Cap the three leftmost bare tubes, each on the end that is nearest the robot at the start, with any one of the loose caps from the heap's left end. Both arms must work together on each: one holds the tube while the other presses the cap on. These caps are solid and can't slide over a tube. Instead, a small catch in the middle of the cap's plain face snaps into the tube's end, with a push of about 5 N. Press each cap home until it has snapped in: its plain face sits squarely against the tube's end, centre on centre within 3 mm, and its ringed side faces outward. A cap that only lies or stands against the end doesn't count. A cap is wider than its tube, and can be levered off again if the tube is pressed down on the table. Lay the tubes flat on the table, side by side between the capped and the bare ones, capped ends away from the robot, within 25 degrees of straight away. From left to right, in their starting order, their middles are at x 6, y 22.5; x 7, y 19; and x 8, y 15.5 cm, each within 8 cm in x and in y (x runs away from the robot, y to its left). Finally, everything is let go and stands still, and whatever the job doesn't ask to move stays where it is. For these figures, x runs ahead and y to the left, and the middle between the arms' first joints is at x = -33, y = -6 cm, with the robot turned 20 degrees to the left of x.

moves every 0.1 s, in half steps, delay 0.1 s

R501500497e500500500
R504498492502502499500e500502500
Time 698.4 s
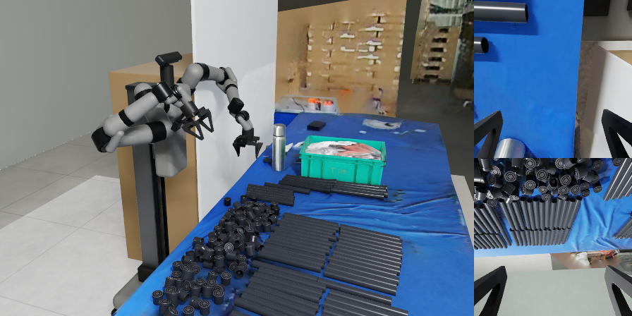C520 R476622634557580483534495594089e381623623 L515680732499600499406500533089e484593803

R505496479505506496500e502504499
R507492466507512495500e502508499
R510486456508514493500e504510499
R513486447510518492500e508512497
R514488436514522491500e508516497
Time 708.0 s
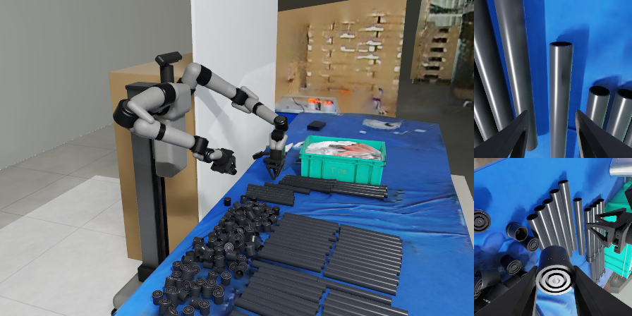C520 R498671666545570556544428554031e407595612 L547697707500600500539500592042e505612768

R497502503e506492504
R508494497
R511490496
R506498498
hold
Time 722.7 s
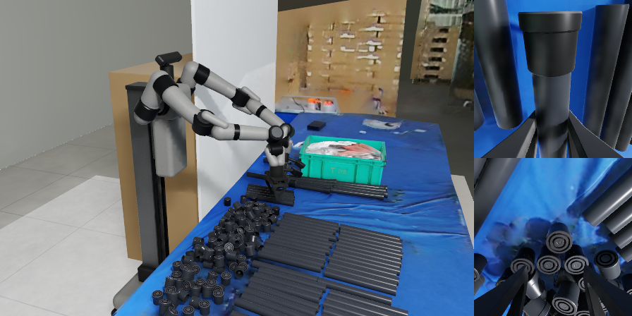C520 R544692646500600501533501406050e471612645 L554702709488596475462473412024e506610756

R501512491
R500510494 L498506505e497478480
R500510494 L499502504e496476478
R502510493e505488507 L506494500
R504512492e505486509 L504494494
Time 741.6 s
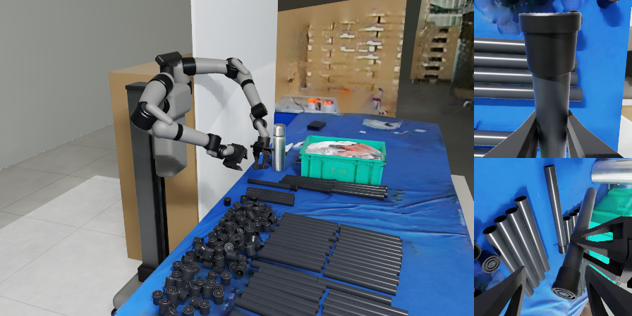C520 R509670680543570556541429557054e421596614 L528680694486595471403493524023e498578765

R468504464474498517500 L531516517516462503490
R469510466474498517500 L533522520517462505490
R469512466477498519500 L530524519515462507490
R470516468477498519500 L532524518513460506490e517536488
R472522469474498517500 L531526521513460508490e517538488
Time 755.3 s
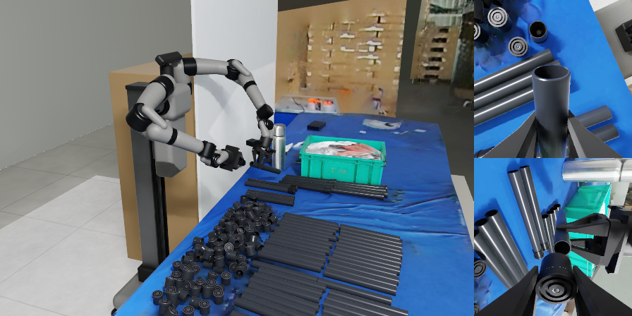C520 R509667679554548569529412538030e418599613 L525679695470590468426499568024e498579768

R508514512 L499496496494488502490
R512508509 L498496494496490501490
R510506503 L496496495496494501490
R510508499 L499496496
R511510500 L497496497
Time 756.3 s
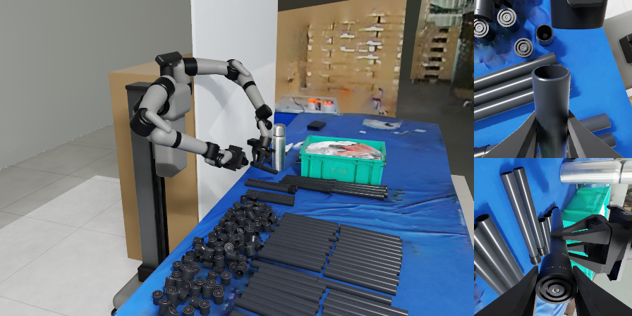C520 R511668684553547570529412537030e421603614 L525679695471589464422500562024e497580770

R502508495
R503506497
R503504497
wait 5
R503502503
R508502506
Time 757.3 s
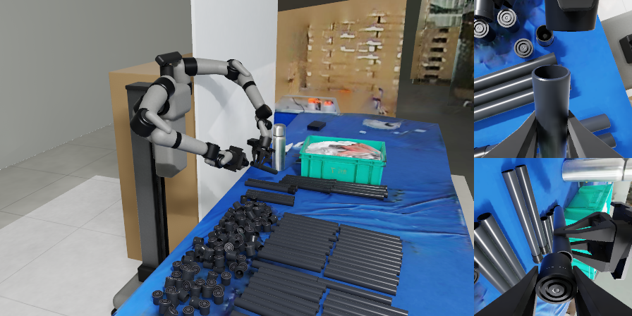C520 R512669683554548569530412537030e421604614 L525679695471589464422500562024e497580770

R510500509
R510500509
R510502509
R509502507
R510500509
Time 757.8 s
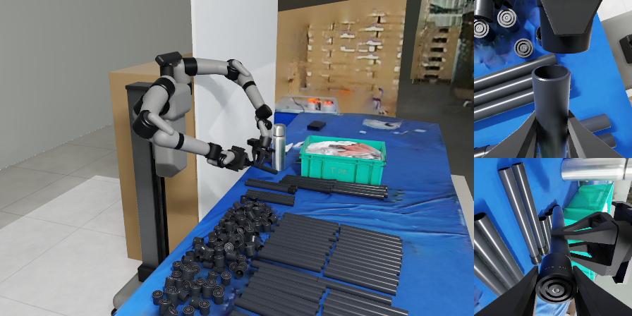C520 R514669685553548569530412537030e423606614 L525679695471589464422500562024e497580770

R509500507
R509502507
R509504507
R506502506
R506502506
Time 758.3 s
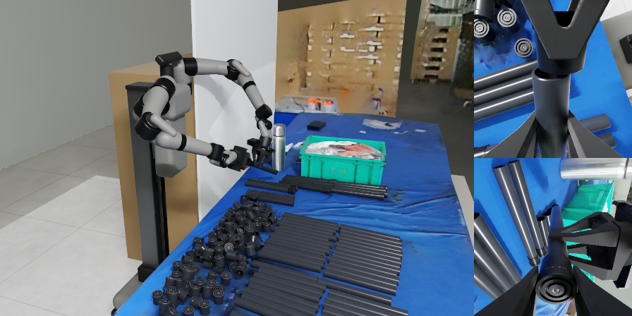C520 R516670687553548570530412537030e425607614 L525679695471589464421500562024e497580770

R508504506
R508504504
R506506504 L496500495
R507508508 L494500494
R504508511 L494500496
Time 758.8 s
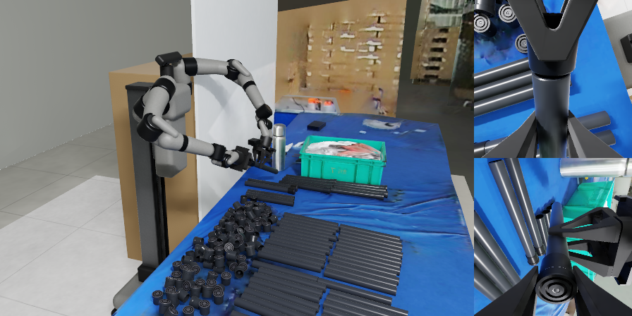C520 R519670687554548569530412537030e427609615 L526679696472589464421500561024e497579770

R500508513 L494500496
R498508513 L496498495
R499508515 L496498495
R500500500 L495498493
R500500500 L494496489
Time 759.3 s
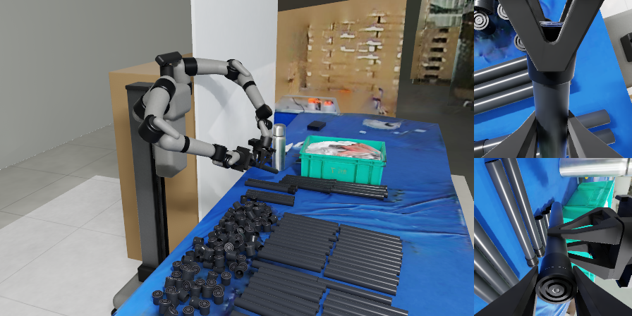C520 R519671688554548569530412537030e428610615 L526679696472589464421499561024e497580770

L492496490
L493496492
L495496491
R498500501500500500518 L495496491
R496500499500500500518 L495496491
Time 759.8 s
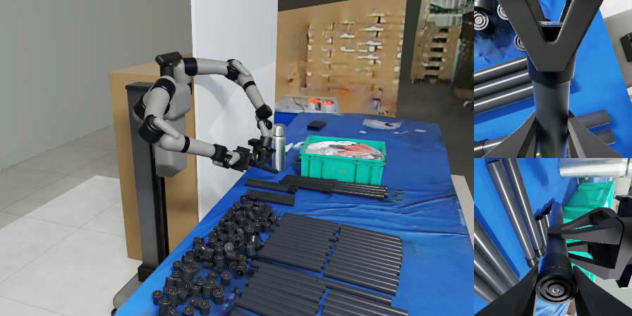C520 R519671688554548569530412537034e427609615 L526679696472589464421500561024e497579770

R492496494500500500513 L496498495503494501490
R488492489 L507508514510484499490
R474482469 L515508514515472495490
R462470458 L515510514518464496490
R456464448 L515508512518464496490
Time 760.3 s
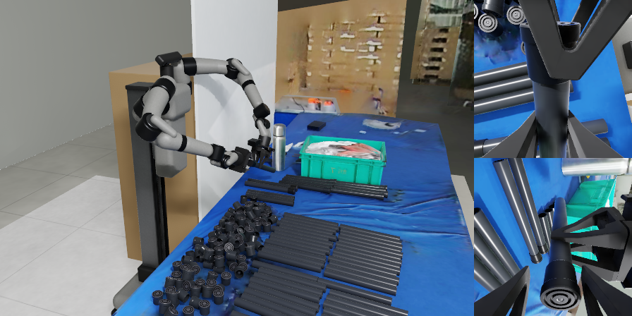C520 R516669682554548569531412537046e423606614 L526678693477591465413497549024e497578768

R454466446 L517510511516468498490
R463472462 L514508510512476498490
R465472461 L519510510512476498490
R458468460 L522510509513470500490
R464472464 L520508508511476500490
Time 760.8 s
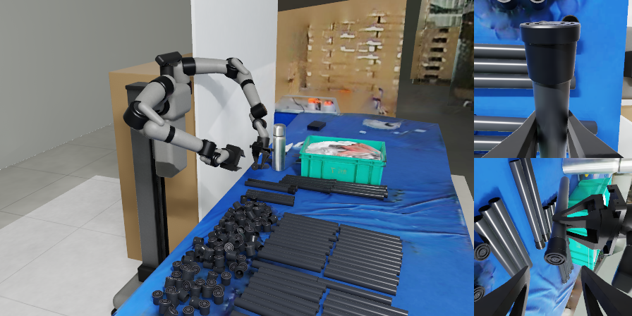C520 R507662670554548569531412537046e414595613 L527679693485594470404493527024e498577765

R472478468 L527512512513472500490
R471476476 L531518515516462503490
R479482488 L531520510516460503490
R490492497 L529522509517462505490
R494494506 L529524511515462507490e517538481
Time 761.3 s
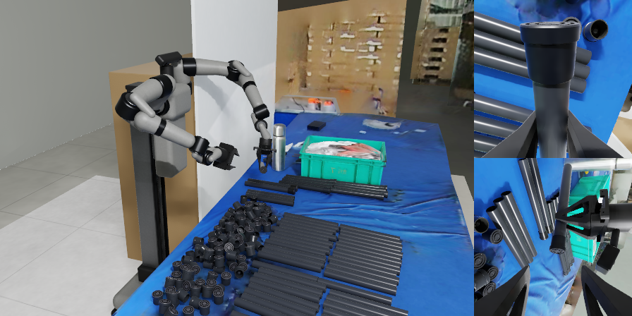C520 R502659663555549568532413538046e409589614 L532682692490597476401489497024e500581759

R494494508 L532524512513460506490e517540483
R494496508e492508496 L531528515513460508490
R494496508e492508496 L529530515514460510490
R494504500 L527528510510460509490
R494506500 L525528510510462509490
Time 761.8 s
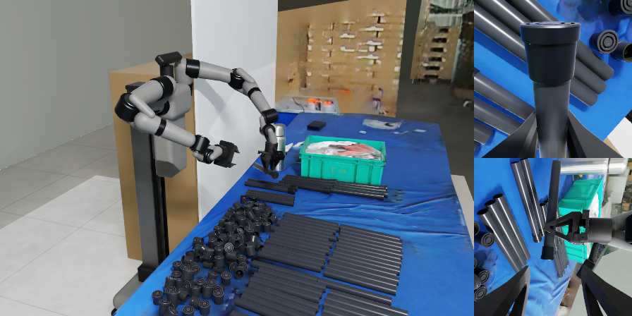C520 R501658666554547570530412536046e409590614 L539686690490597480408483464024e503590753

R501500497 L525532517510460511490
R503498497 L522534515510460511490
L517534513508462512490
L517536511506462511490
L515536514506462511490
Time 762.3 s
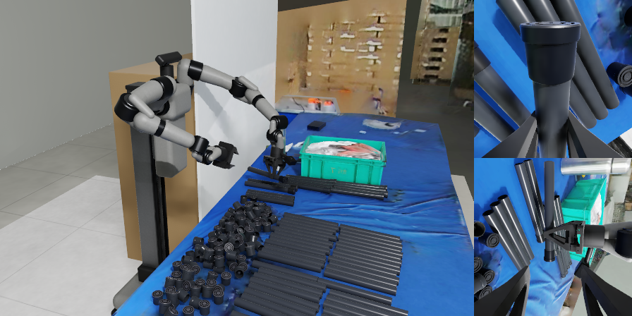C520 R502658665554548569531412537046e408590614 L545692690489597480428478435024e505598746

L512536517504462511490
L506526517505476507490
L503524516504480505490
L505524513502478506490
L508522516502478506490
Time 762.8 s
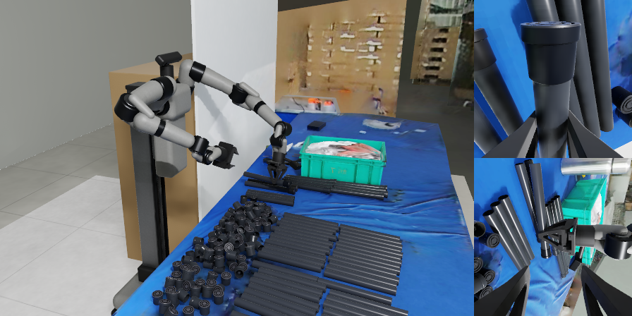C520 R502658665554548569531412537046e408590614 L546696689487597477446474420024e505604743

L505522520504482505490e495502485
L505520515503484503490e495498485
L506514511503488501490
L505512509500486500490
Re494508496 L506516517501484502490
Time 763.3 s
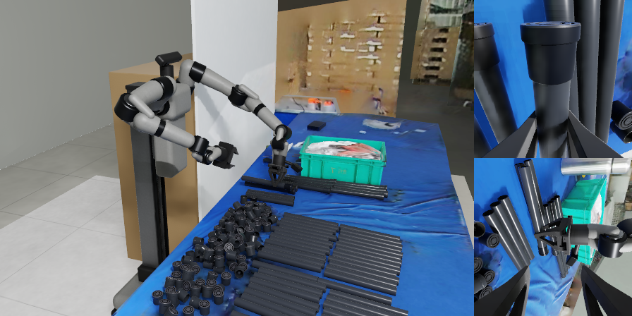C520 R502658665554548569531412537046e408590614 L547699689489596474458472414024e504605741

Re494508496 L501516521503492503490
R494508500 L502514523e497500497
R494508500 L504508522
R503494501 L503504516
R503496501 L504502511
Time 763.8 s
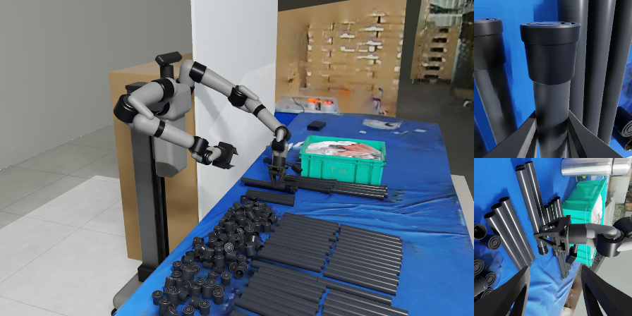C520 R501658665554548569531412537046e408591613 L547701690488596475461472412024e504606741

L503504514
L502504512
L501502508
L500502506
L501500504
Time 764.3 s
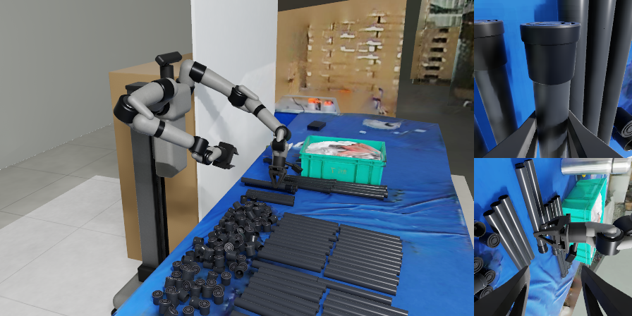C520 R502658665554548569531412537046e408591613 L547702690488596475461472412024e504606741

hold
hold
hold
hold
L500512500
L501522502
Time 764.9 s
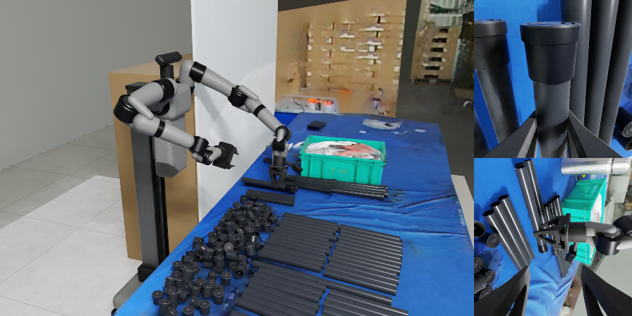C520 R502658665554548569531412537046e408591613 L548702691489596475461473412024e504607740

L497534503
L492538494
L495530491
L495522493
L496514495
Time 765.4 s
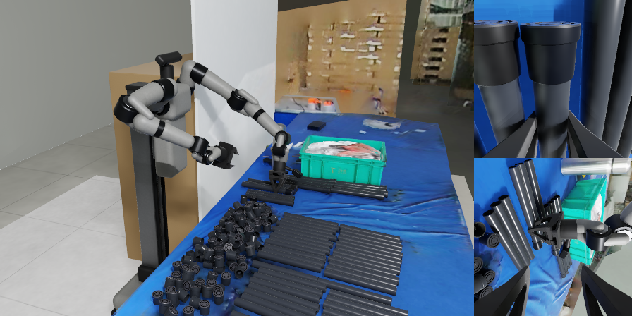C520 R502658665554548569531412537046e408591613 L548709692489596476461473412024e503610738

L498508494
L499504496497498499514
L498504494498498501509
L497504497500500500505e496498489
L501504504
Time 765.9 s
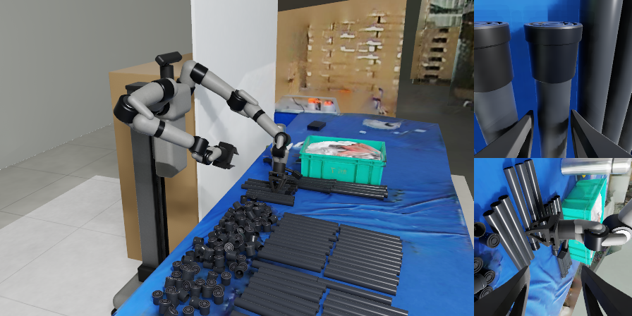C520 R502658665554548569531412537046e408591613 L548710692489596475462473412032e503610737

L496500495
L501500496
L499496498
L501492502
L503474508
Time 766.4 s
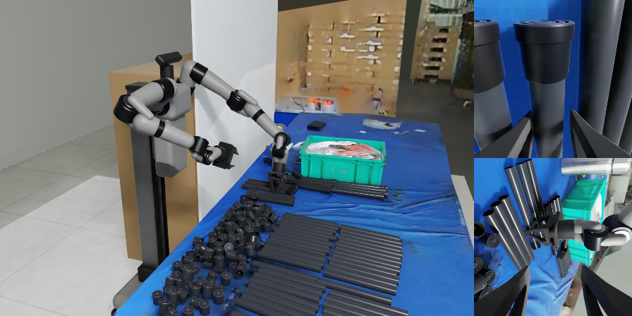C520 R502658665554548569531412537046e408591613 L547709691488596474462471412032e503609737

L508460516
L512440517
L512432515
L509424514
L506422517
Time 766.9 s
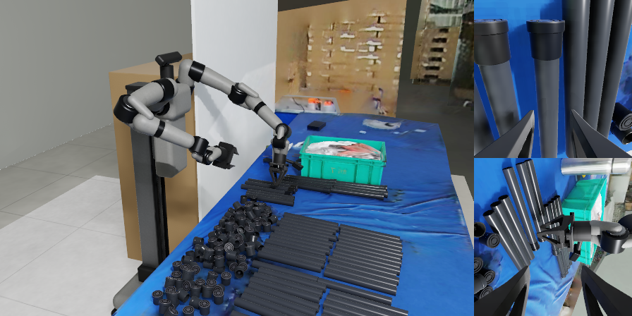C520 R502658665554548569531412537046e408591613 L548695692489596473462471412032e504601743

L505438515
L505454513
L500478511
L497496510
L496504508
